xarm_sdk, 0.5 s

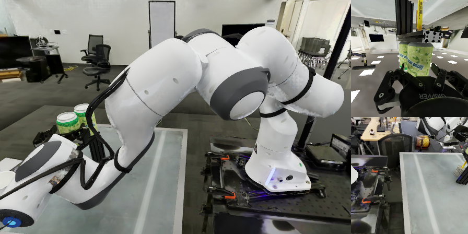R 706 61 228, 26 -96 1, 96 26 -1, 88. Camera 287 593 573, 9 -88 -47, -99 -11 1
arm.set_servo_cartesian([706.5, 60.6, 228.0, -48.9, 89.4, -123.6])
arm.set_gripper_position(850)

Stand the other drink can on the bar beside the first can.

arm.set_servo_cartesian([698.4, 98.3, 231.3, -63.4, 89.4, -138.3])
